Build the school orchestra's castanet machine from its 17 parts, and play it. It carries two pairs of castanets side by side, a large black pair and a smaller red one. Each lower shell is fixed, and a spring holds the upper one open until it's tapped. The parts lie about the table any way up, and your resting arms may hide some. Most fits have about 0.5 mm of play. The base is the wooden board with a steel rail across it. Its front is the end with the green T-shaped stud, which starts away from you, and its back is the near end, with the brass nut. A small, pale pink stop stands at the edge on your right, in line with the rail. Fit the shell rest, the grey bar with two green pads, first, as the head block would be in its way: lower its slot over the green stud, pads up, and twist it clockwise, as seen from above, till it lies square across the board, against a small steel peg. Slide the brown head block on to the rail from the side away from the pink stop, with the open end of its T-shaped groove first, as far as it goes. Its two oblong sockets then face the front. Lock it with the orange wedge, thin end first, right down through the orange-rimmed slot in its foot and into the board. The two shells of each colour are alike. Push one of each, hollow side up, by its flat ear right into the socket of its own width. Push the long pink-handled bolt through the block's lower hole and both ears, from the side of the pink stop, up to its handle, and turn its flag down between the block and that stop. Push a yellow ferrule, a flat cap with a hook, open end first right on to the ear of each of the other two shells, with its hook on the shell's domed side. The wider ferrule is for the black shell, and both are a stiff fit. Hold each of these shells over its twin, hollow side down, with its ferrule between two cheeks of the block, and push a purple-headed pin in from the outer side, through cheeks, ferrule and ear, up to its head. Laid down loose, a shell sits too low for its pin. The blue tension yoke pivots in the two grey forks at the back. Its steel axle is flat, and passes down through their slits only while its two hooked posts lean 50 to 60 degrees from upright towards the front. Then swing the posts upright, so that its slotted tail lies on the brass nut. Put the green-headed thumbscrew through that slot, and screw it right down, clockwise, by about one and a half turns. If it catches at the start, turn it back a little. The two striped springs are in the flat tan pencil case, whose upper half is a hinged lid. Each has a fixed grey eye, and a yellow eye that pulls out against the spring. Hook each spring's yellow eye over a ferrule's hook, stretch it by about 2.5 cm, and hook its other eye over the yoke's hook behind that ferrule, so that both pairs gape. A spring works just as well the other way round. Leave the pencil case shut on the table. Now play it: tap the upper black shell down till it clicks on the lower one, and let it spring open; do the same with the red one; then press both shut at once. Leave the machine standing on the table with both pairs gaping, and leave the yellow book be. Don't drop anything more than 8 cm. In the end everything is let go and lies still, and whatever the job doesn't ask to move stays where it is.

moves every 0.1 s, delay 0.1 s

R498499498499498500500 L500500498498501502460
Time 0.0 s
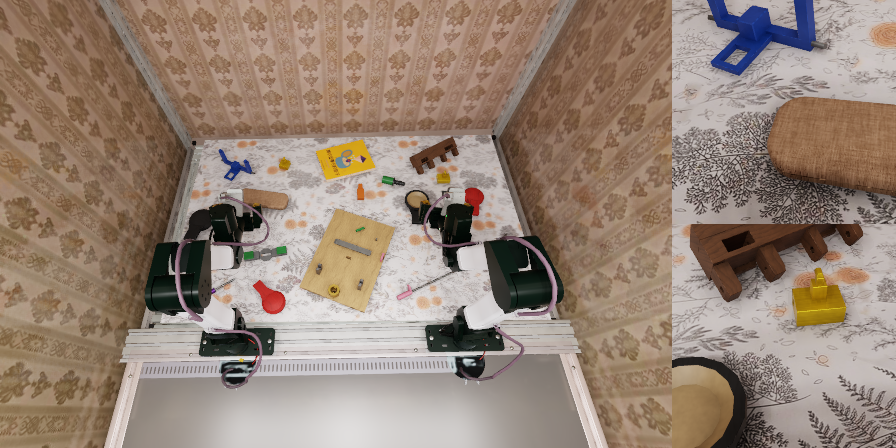C560 R575718392507539592600500492093 L416714393490541591599511506093

R495498496499496499500 L499499497497502503460
R488496491498490498500 L499497493493504507479
R482492487497484498500 L498491491491506511500
R475488483497479498500 L499486489488509514500
R470489480496475497500 L499485490486511516500
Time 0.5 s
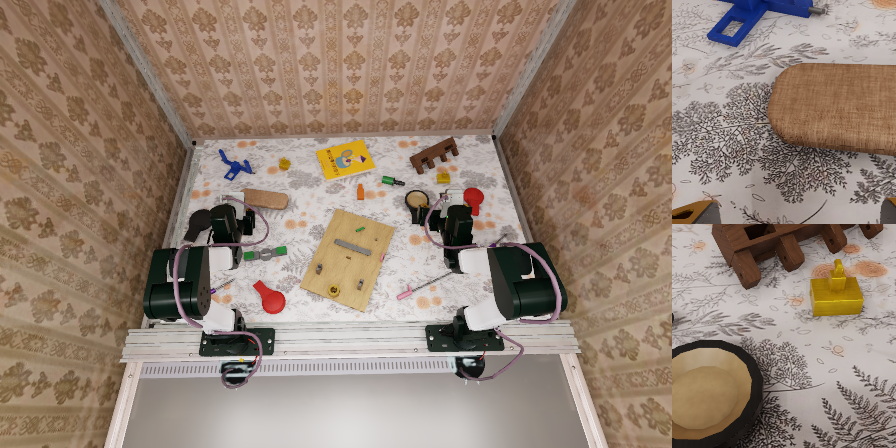C560 R572717389500541591600499501093 L416716389490549587598517502053

R468493477494473497500 L500487489484513517500
R468497475493472496500 L500490485482514517500
R468498474493471497500 L500493482480515517500
R467497474494471497500 L500492481480516516500
R466494474496471498500 L501491481480517515500
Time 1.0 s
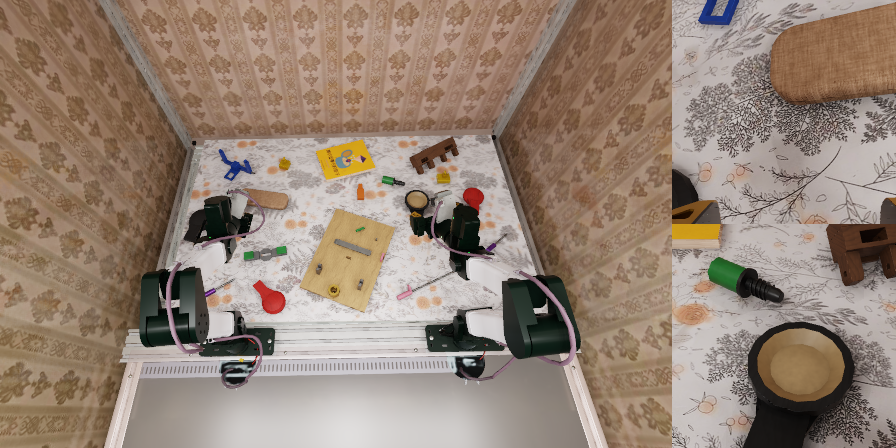C560 R562712382473546585595497531093 L416713385490563577592534483053

R466490475498470499500 L501491480480518514500
R465486476499470501500 L501490479480519513500
R464482477501470502500 L501490478481520512500
R464479477502470503500 L502489477481521510500
R464478476503470503500 L503489477481522509500
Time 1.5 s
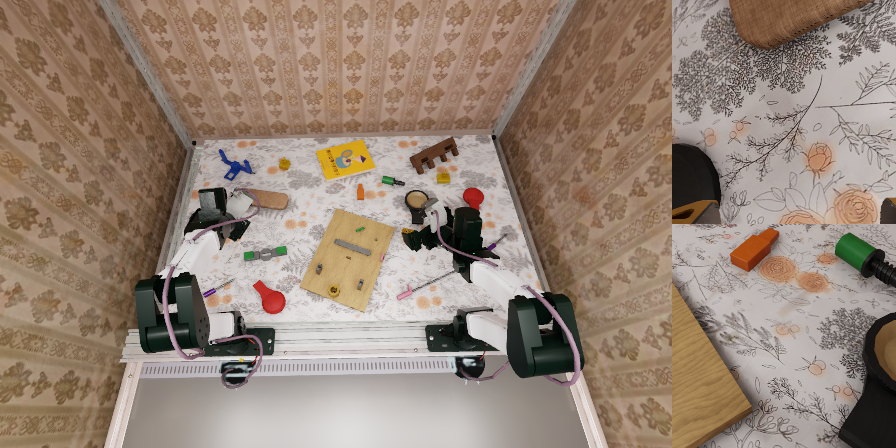C560 R551712372448550569579499561093 L416711380492579561580541457053

R463478475504470504500 L503488476481522508500
R464477475505470505500 L503490476481523507500
R464478474505471506500 L503493474479523506500
R467477476505472507500 L504496473478524505500
R473479480505477506500 L504496472478524503500
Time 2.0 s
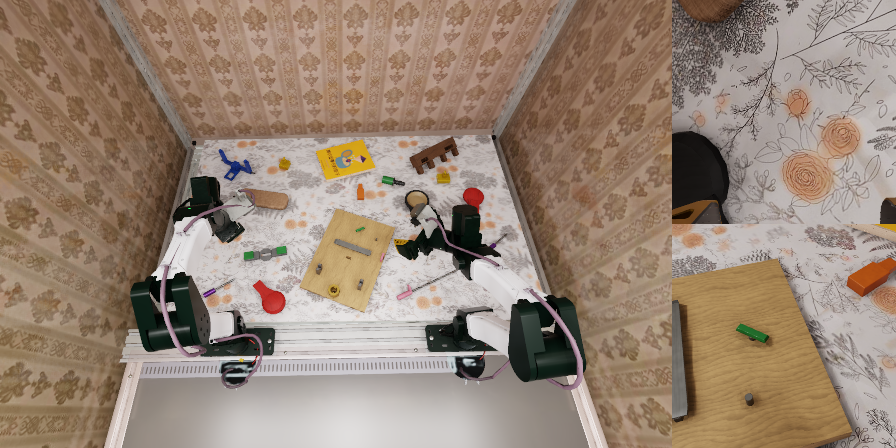C560 R540708364427546550557500582093 L416707374496589545562537431053

R479482485504482505500 L504495471479524502500
R485487489502488504500 L504494470479525500500
R490489493501492503500 L505493470479525499500
R493490496501494503500 L506494470479525497500
R494491497501495502500 L507494469479525496500
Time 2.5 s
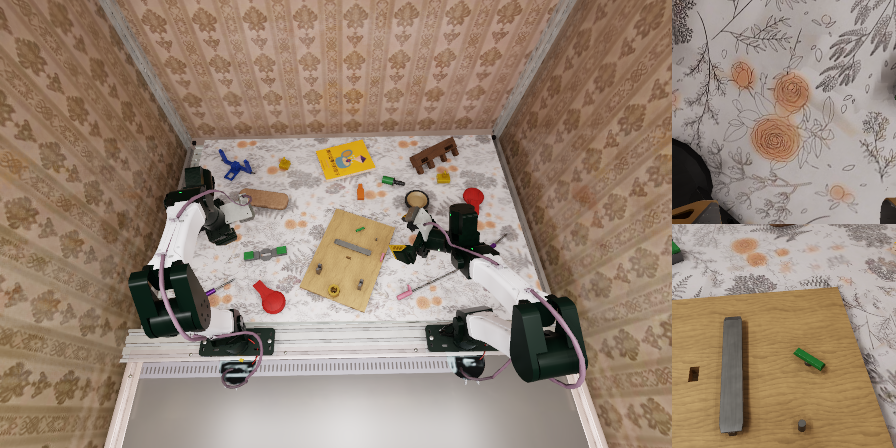C560 R535706360418542540544500590093 L416705368501597525539523411053

R495491498501495502500 L511502472481521494500
R495491498501496502500 L514508475483518492500
R495491499500496502500 L516513480487512492500
R495491499500496502500 L515513485491508492500
R495491499500496502500 L514512488493505493500
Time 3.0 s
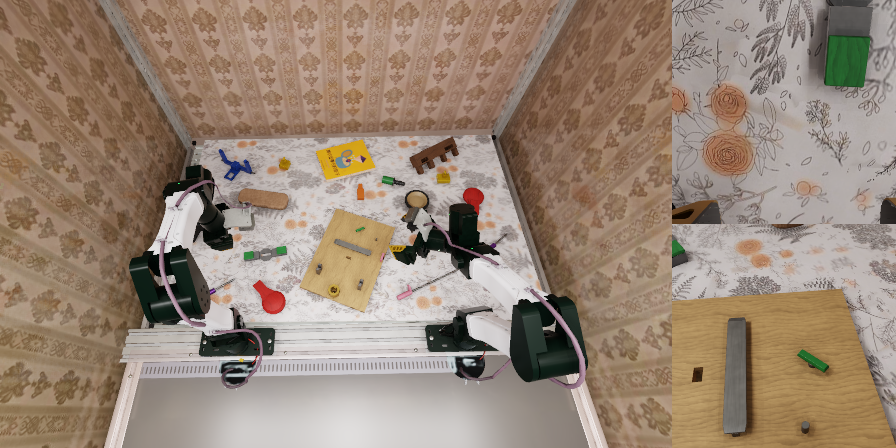C560 R535706360418541539543500590093 L418708363507599509521507402053

R496491499501496502500 L513513488493503493500
R496491499501496502500 L512513491494502494500
R496491499501497502500 L511510492495502494500
R496491499501497501500 L511510492495502494500
R496491499501497501500 L512511493495502494500
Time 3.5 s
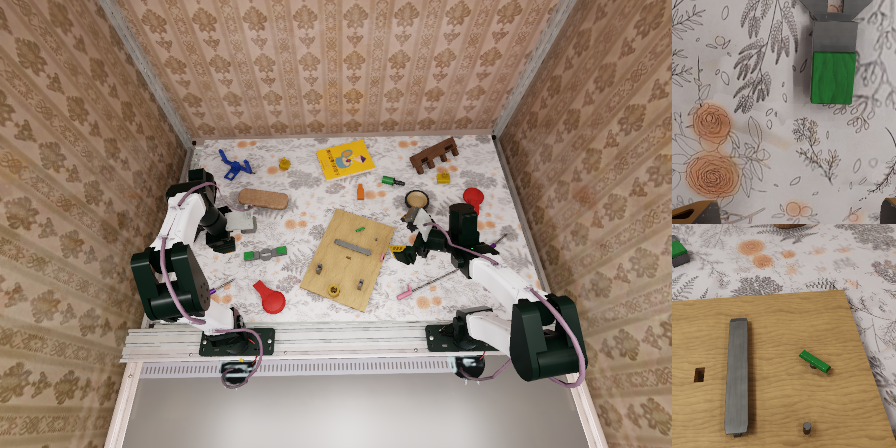C560 R534705360418541539543500590093 L420711362511599506520504402053

R496491499501497501500 L513512492495502495500
R496491499501497502500 L512509492495502495500
R496491499501497502500 L510506492495501496500
R496492499501497501500 L509504492496501496500
R496492499501497501500 L508504492495501496500
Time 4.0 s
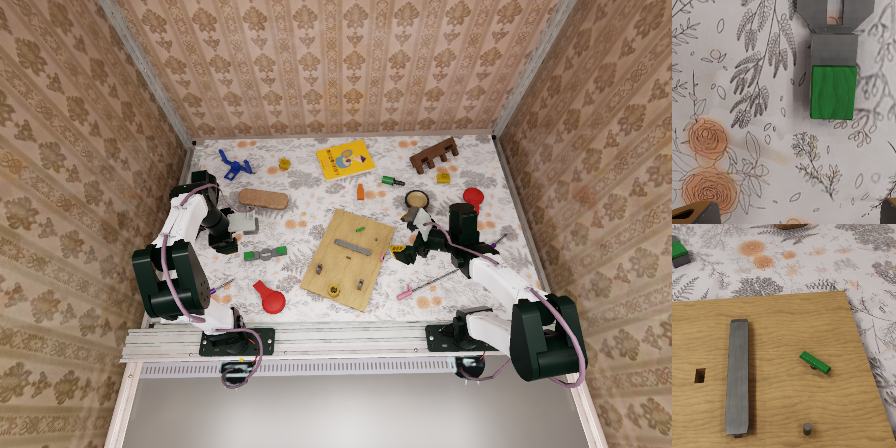C560 R534705360417541539542500591093 L421713362512599505519503402053

R497492499501497501500 L508504491495501496500
R497493499 L508504491495501496500
R497494499 L508503491495501496500
R497494499 L508503491495501496500
R497493499 L508503491495501496500
R497493499 L508503491495501496500
R497493499 L509503491495501496500
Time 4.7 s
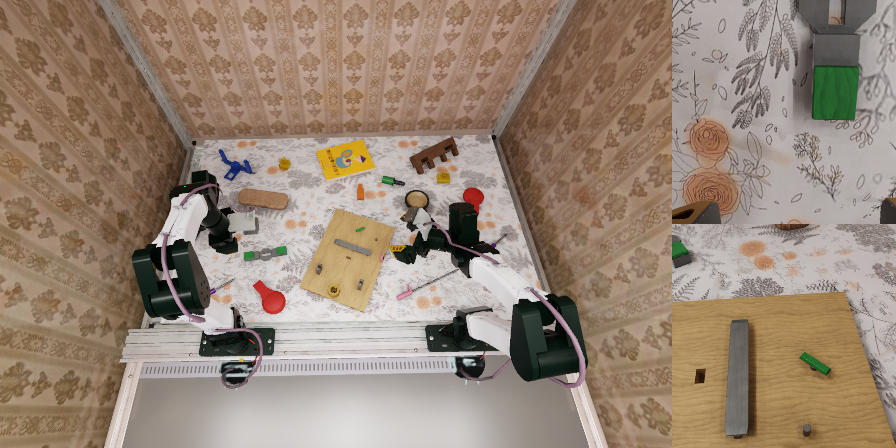C560 R534705360417541538542499591093 L421713362512599505519503402053

R497493499 L508503491496501496500
R497493499 L506502491496501497500
R497495499 L504501491496500498500
R498497499 L504501491496500498500
R499499499 L503501491496500498500
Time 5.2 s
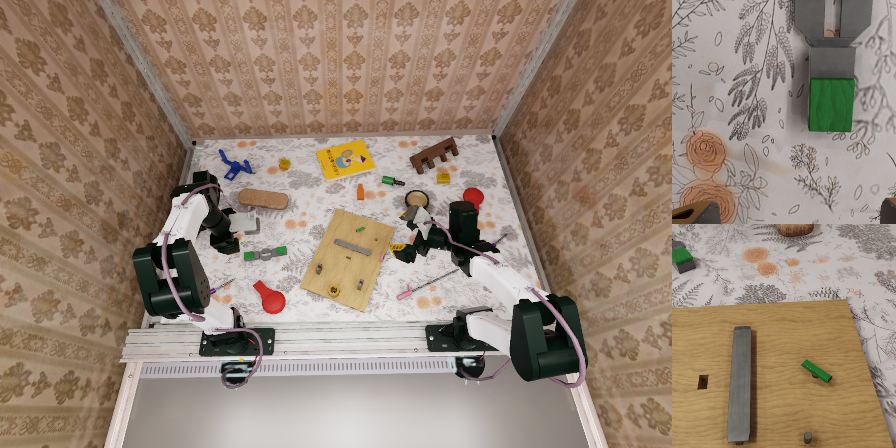C560 R534704360417540538541499591093 L422714362514599505518502402053

L503501491496500498500
L503501491496500499500
L503501491496500499500
L503501491496500499500
L503501491496500499500
L503501491496500499500
L503501492496500499500
L502501493497500499500
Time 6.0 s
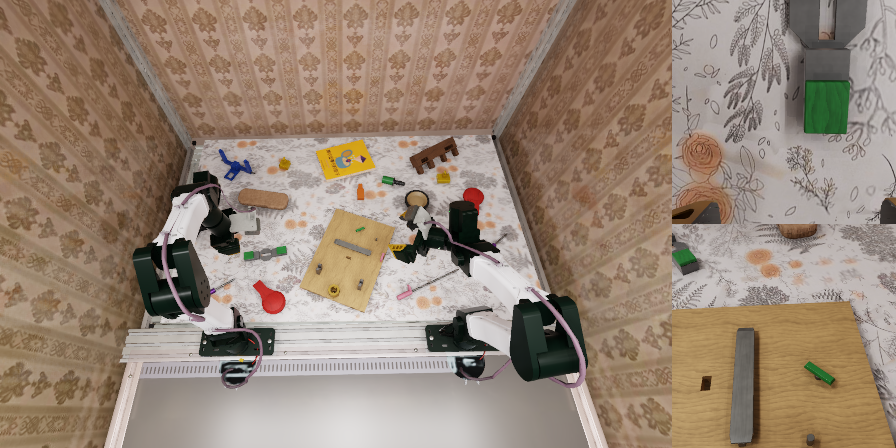C560 R533703360416540537540499592093 L422714361515599504518501402053

L501501495
L501501497
L501500498
hold
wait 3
L502504498
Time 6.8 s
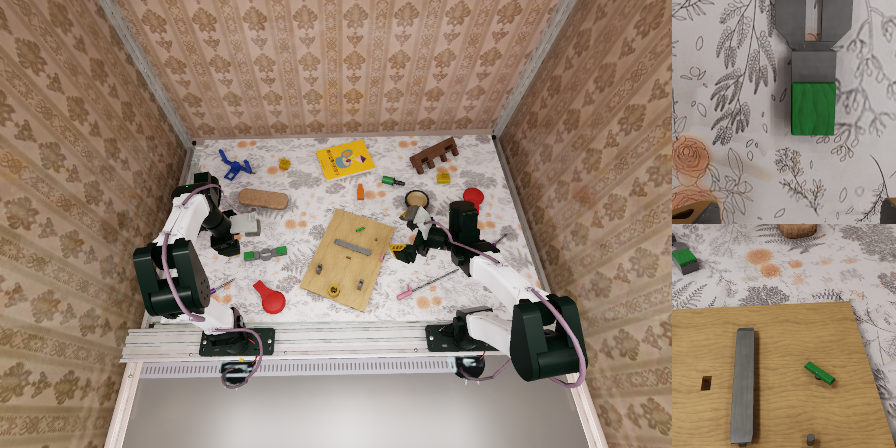C560 R533703360416540537540499592093 L423714360515599502518499402053

L503508498
L506519496500501499500
L508527499501501499500
L508532503
L507530508504501500500
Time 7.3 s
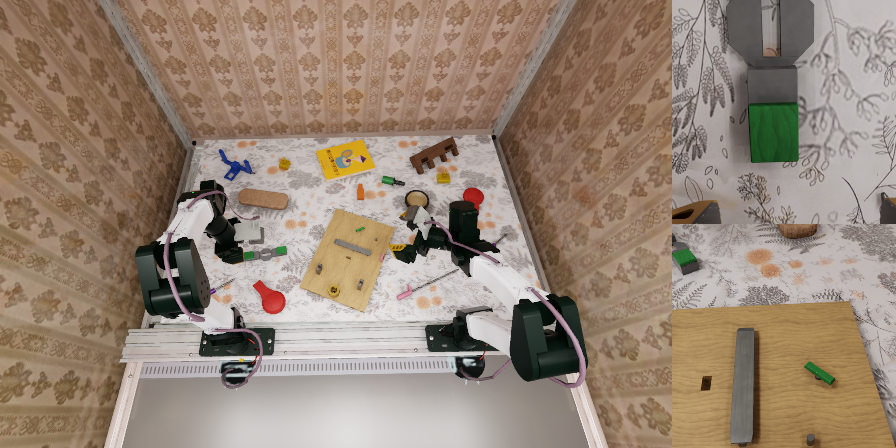C560 R533703360416540537540499592093 L425721356517599496516494401053

L504524512506500500500
L503520514506499500500
L502517515506499500500
L502516513506499500500
L501511512505499500500
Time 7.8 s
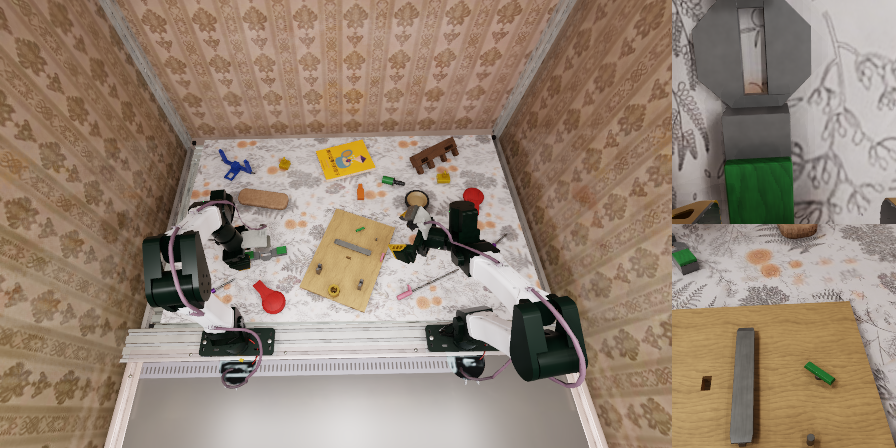C560 R533703360416540537540499592093 L427730355517598496514493401053

L500509511505498500500
L500508511505498501500
L501508509504498501500
L501509509503499500500
L500509509503499500500
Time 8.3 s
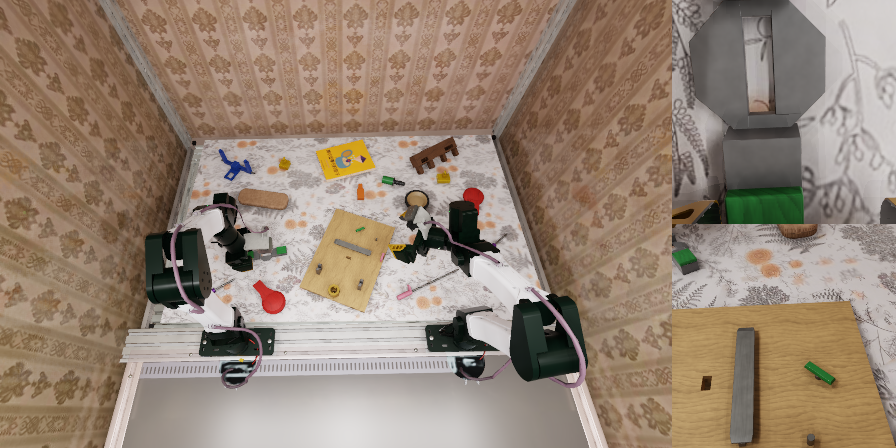C560 R533703360416540537540499592093 L428733356517598497514495401053

L500508508504499501500
L500506508504499501500
L500504508504499501500
L499502509504498501500
L498502508503498500500
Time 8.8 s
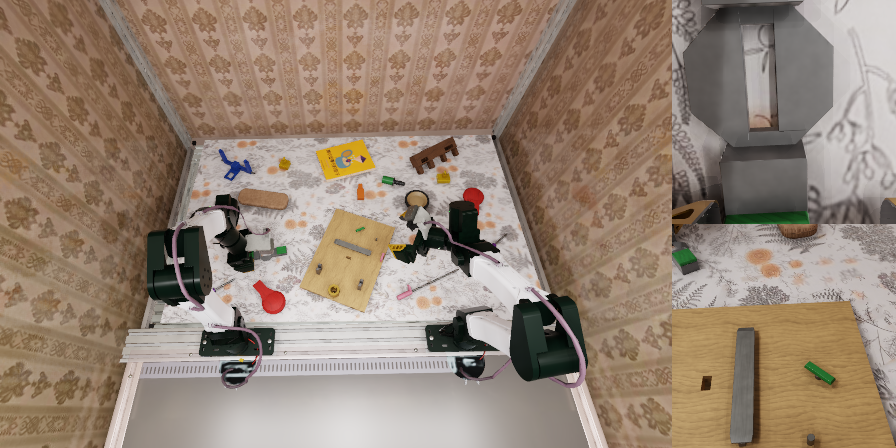C560 R533703360416540537540499592093 L428735356517598498514495401053

L498502507503499500500
L498502507
L498501507503499501500
L498501507503499501500
L498501507503499501500
L498501507503499501500
L498501507503499501500
L498501506
L498501504
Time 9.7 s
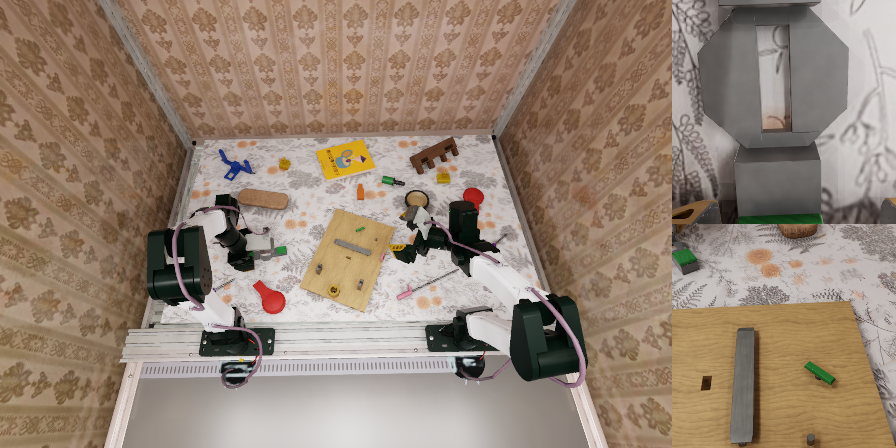C560 R533703360416540537540499592093 L428736357517598499515497401053

L499501502
hold
hold
hold
hold
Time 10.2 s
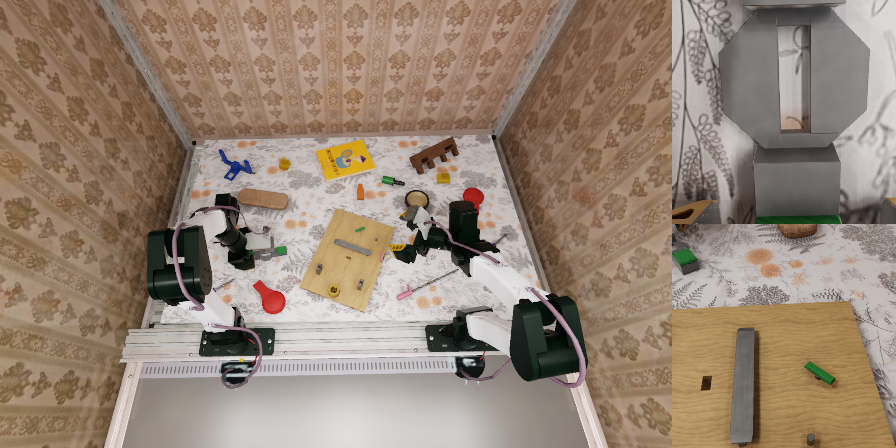C560 R533703360416540537540499592093 L428736358517599501515498401053

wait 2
L499501499499500500460
L499501499499500500460
L499500499500500500467
L499500499500500500477
L499500499500500500477
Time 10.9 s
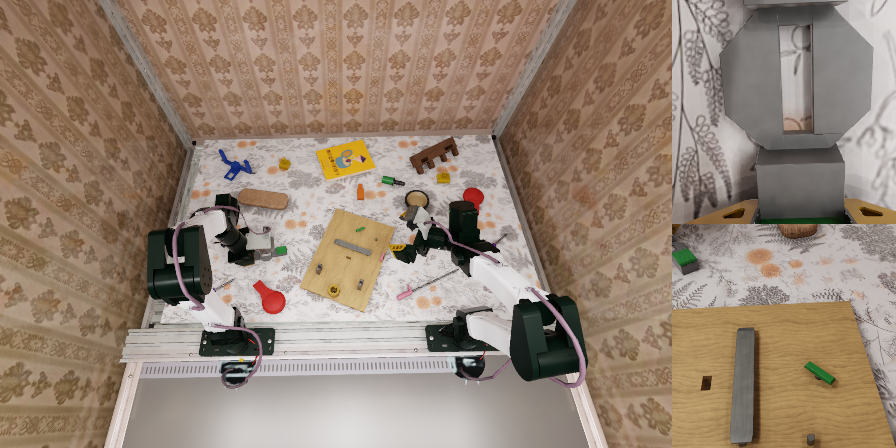C560 R533703360416540537540499592093 L428736358517599501516498401024

L499500499500500500477
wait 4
L500497499
L500494499
L502486499
L504478500
L515471503500499500490
L527464509501498500490
L537465515503496500490
L541469516503494500490
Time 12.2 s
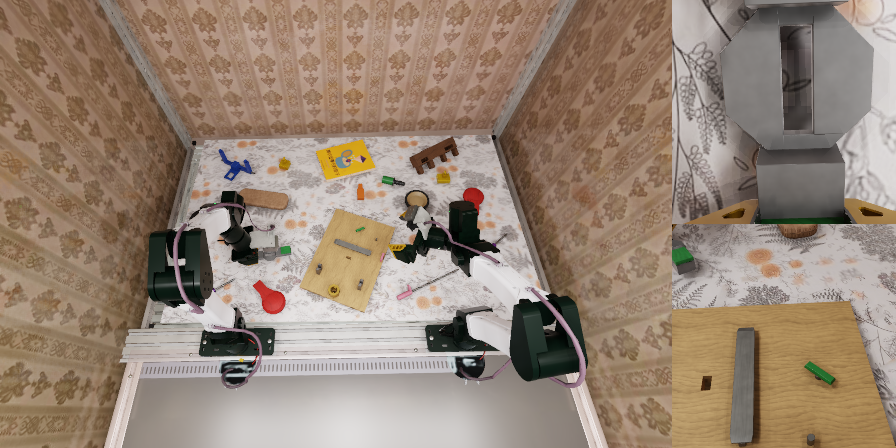C560 R533703360416540537540499592093 L434732358517598498514496401024

L540473514502492500490
L540474515502491500490
L540475517502491500490
L541478517501491500490
L528484513500492501490
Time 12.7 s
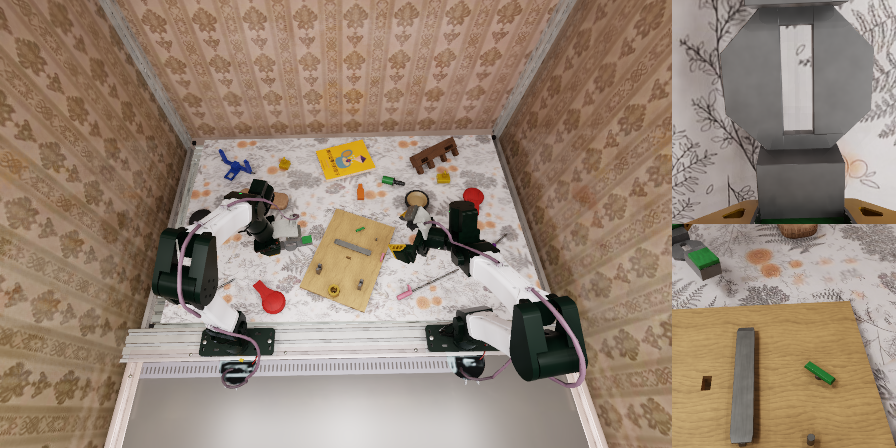C560 R533703360416540537540499592093 L451725362518598501517498401024

L528485512500492501490
L531484513501492500490
L540481516502493500490
L531483515502494499490
L530483515501493499490
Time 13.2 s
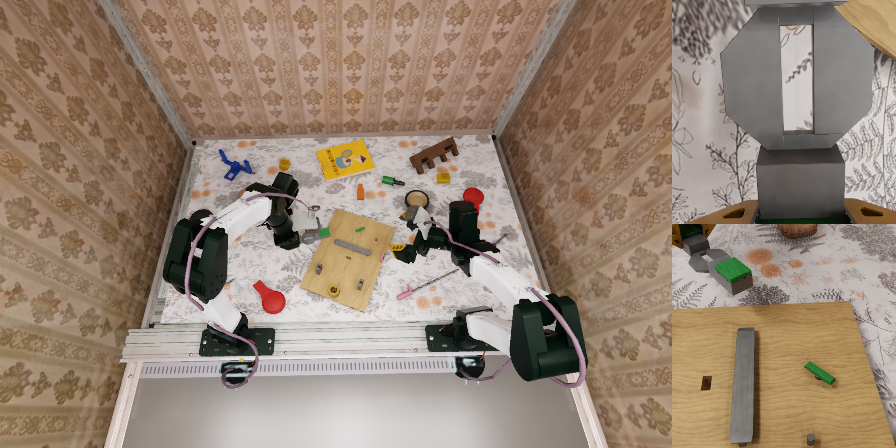C560 R533703360416540537540499592093 L464722365518598501522497402024

L532483514501492499490
L541481516501493499490
L533483512502495499490
L532483513501494499490
L532483513501493499490
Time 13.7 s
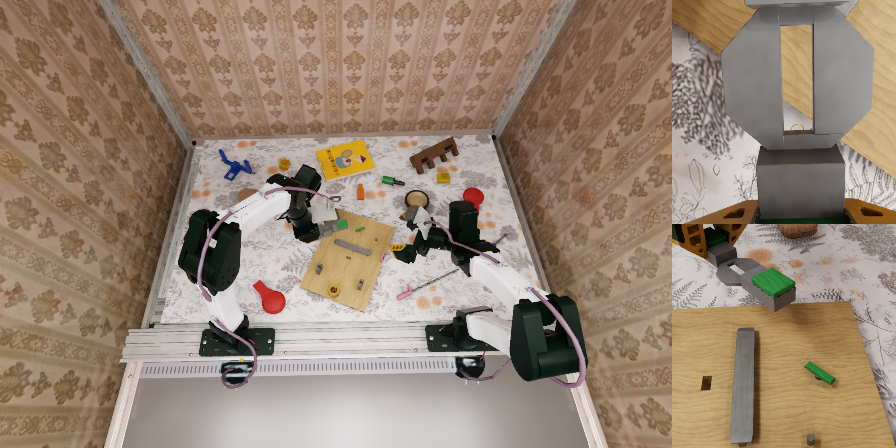C560 R533703360416540537540499592093 L477718369520598501526496404024

L541481517501493498490
L533484512502495498490
L533485511501494499490
L534485511500494499490
L537485514501494498490
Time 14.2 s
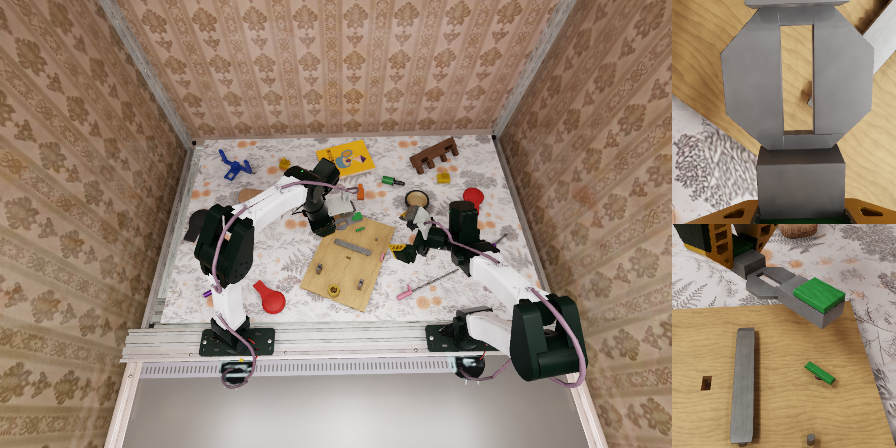C560 R533703360416540537540499592093 L489715372521598501531495405024

L533490511502495498490
L526495508501495499490
L518502507501495501490
L513507507502496501490
L509510507503497501490
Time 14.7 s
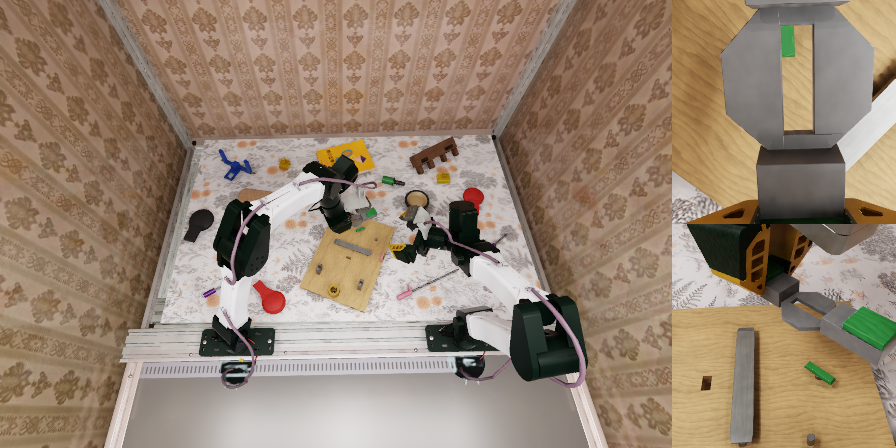C560 R533703360416540537540499592093 L499716374521598501535493407024

L508512508504497501490
L507516507504498501490
L507518506504498501490
L507515506504498501490
L508511508505498500490
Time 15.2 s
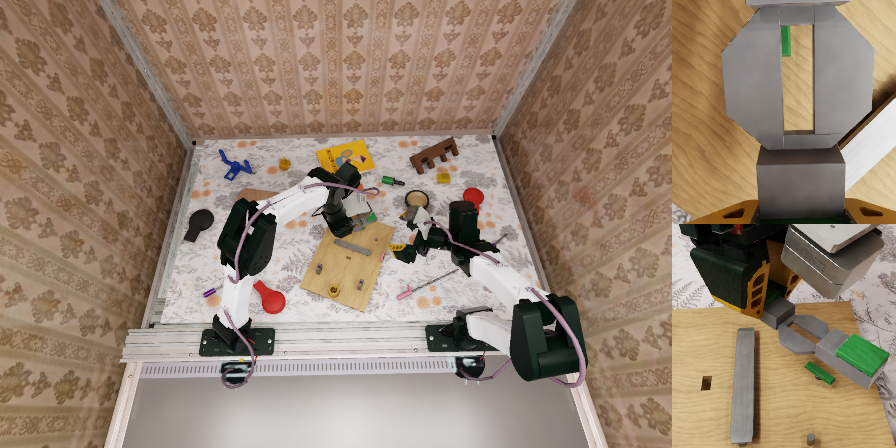C560 R533703360416540537540499592093 L499722373518598500537493407024

L508509509505499500490
L508509508504499500490
L507508508504499500490
L507508507504499500490
L507507507504499500490
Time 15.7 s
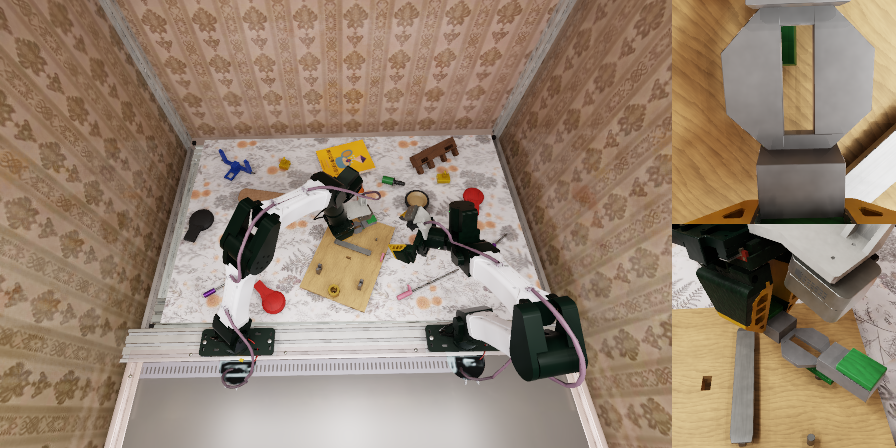C560 R533703360416540537540499592093 L500725373517598501538494408024

L507505507504499500490
L506503507504499500490
L506502507503499500490
L506501506503499499490
L506501506503500499490
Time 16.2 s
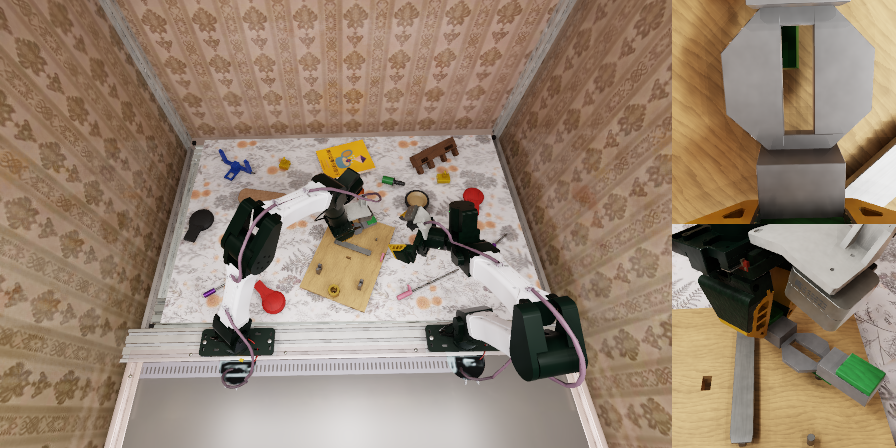C560 R533703360416540537540499592093 L500726373517599502539495408024

L506500506503500499490
L506500507503500499490
L506500507503500499490
L506500507503500499490
L506500507503500500490
L506500507504500500490
L506499506503500499490
L506497506503500499490
L506497506503500499490
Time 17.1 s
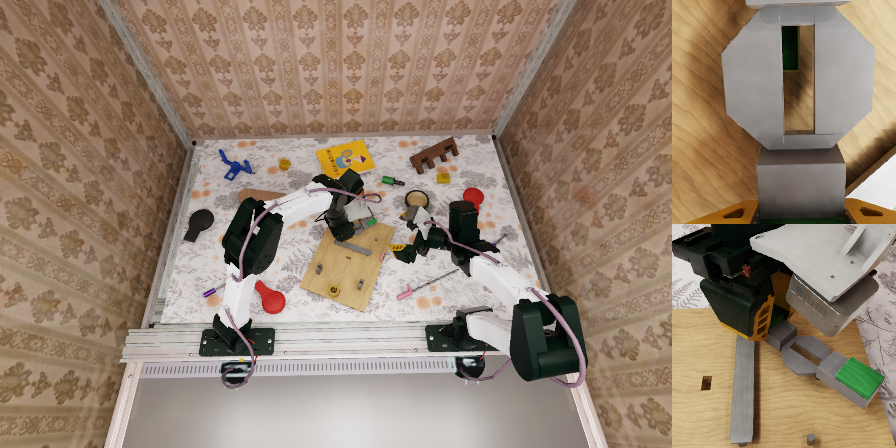C560 R533703360416540537540499592093 L500727373516599502539495408024

L505497506503500499490
L506497506503500499490
L506497506503500499490
L506497506503500499490
L506497506503500499490
L506497506503500499490
L505497506503500499490
L505497505
L504496505
L503496504
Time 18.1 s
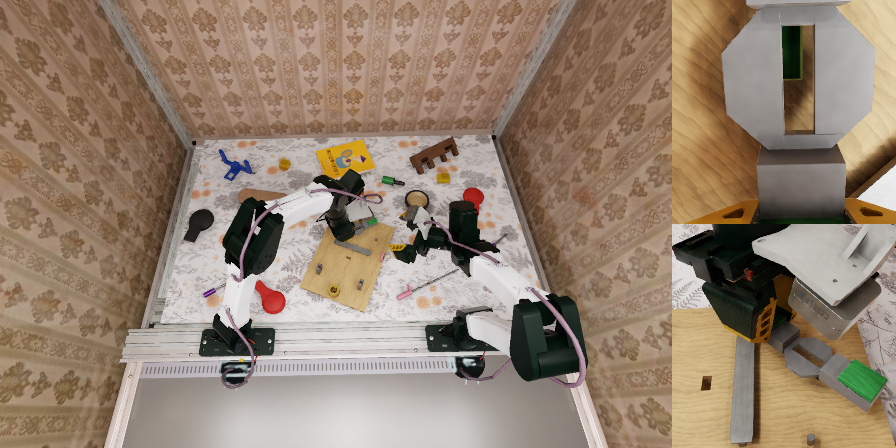C560 R533703360416540537540499592093 L500728374516599503538496408024

L503496504
L503496504
L503496504
L503496504
L503496504
L503496504
L503496504
L503496504
L503496504
L503496503
L503496503
L502498502
L501498501
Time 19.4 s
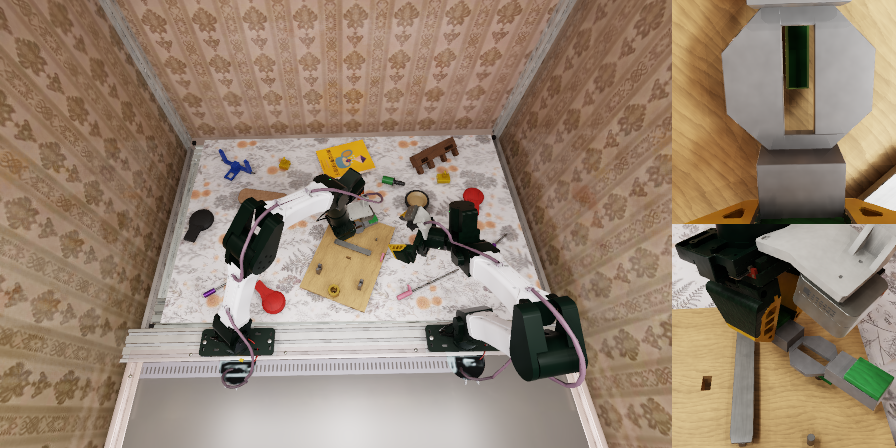C560 R533703360416540537540499592093 L501727375517598504538497408024

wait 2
L501500500
L502501501
L504503501
L505505502
L505505502501501501490
L504504502
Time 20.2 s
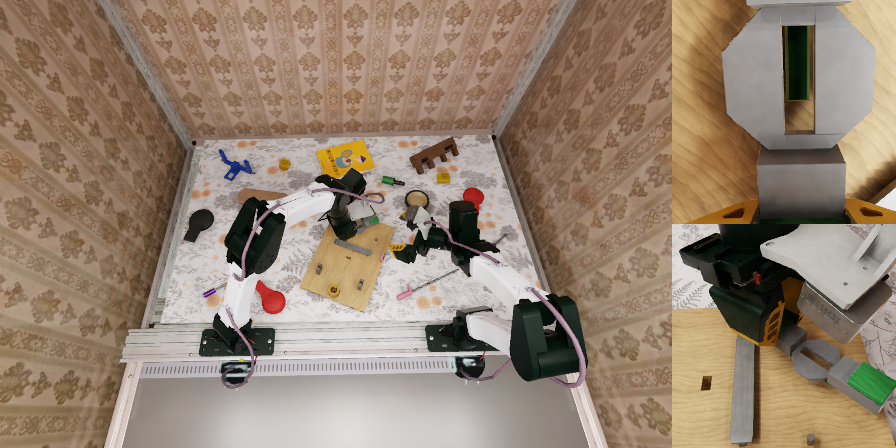C560 R533703360416540537540499592093 L502728375517599504538497408024

L503503502
L502502502
L501502502
L501502501
hold
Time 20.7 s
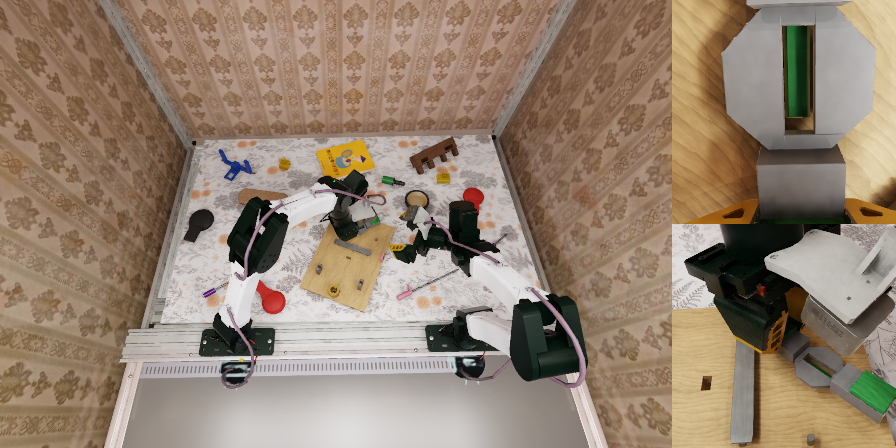C560 R533703360416540537540499592093 L503729375516599505538498407024

hold
hold
hold
L499502500
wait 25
L499501500
hold
L499502501
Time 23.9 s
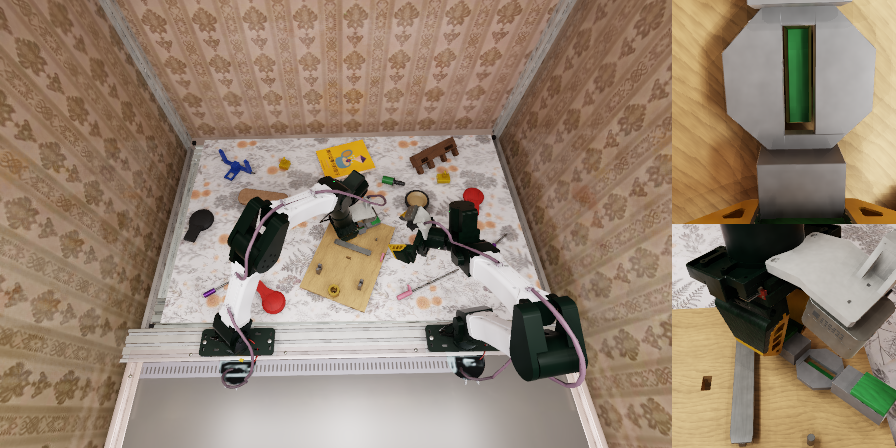C560 R533703360416540537540499592093 L503730375516599505538498407024

hold
L500502501
L500502501500500499490
L500502501
L501502500
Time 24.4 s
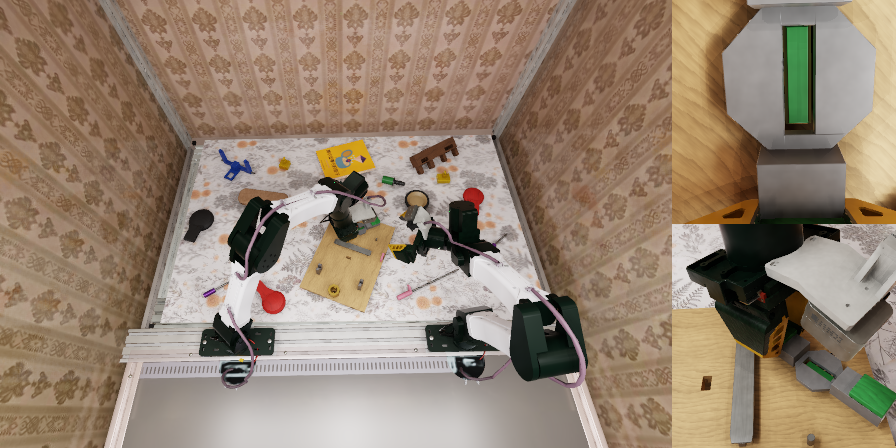C560 R533703360416540537540499592093 L503730375516599505538499407024

L500502500
hold
hold
hold
hold
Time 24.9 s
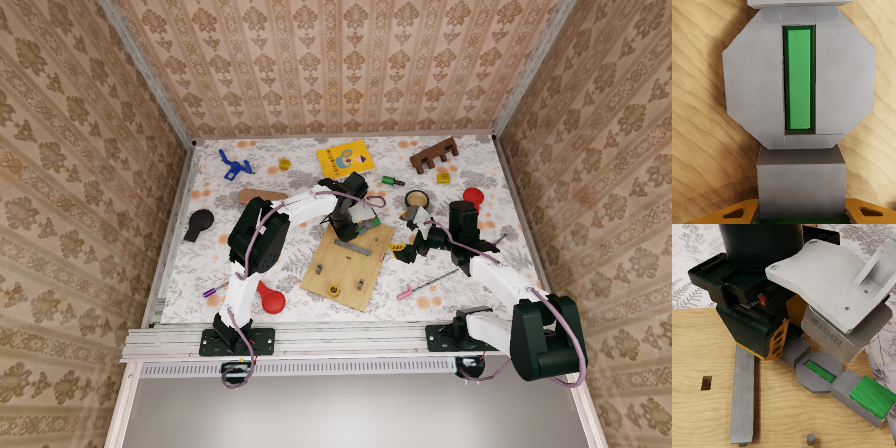C560 R533703360416540537540499592093 L503731375517598505538499407024

hold
L500501500
L500502500
L500504500
L500506500
L500506500
L500505500
L500503500
L500503500
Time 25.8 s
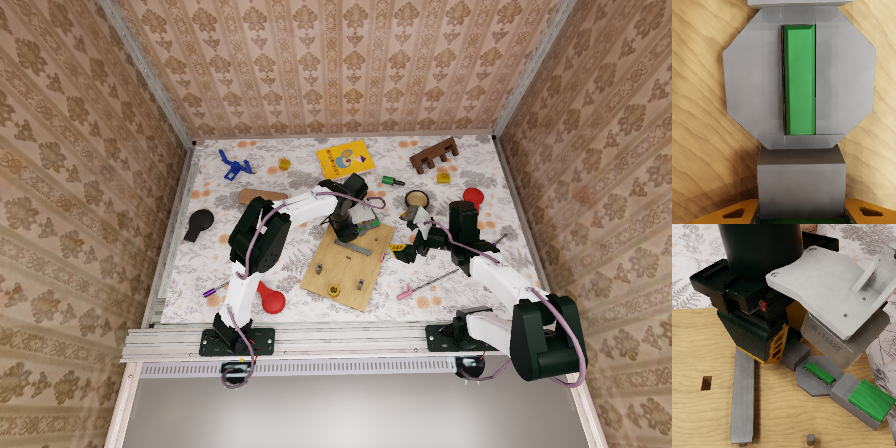C560 R533703360416540537540499592093 L503732375517598505538499407024

L500503500
L500503500
L500503500
L500503500
L500503500
L500503500
L500503500
L500503500
L500502500
L500502500
L500502500
L499502501500502500490
L499502501500505500490
L499501503500510501490
L499500505500515501490
L499500507499518501490
L498500507499520501490
L498500507499521501490
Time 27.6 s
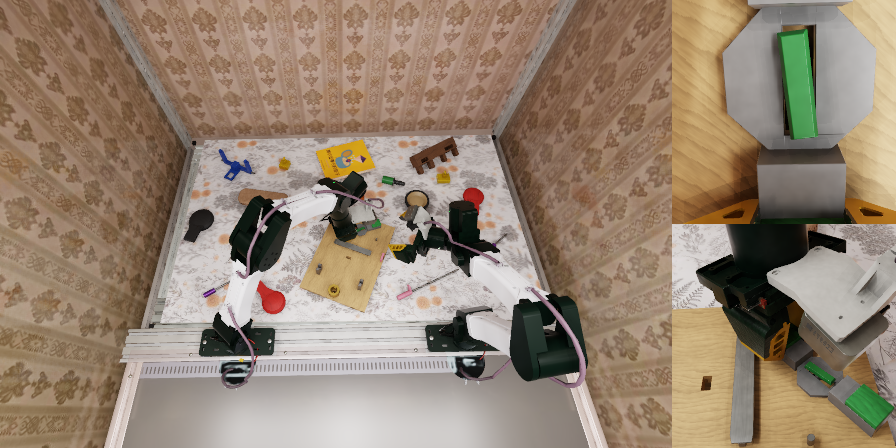C560 R533703360416540537540499592093 L503732376517598504526499403024

L498500507499521501490
L498500507499521501490
L498500507499521501490
L498500507499521501490
L498500507499521501490
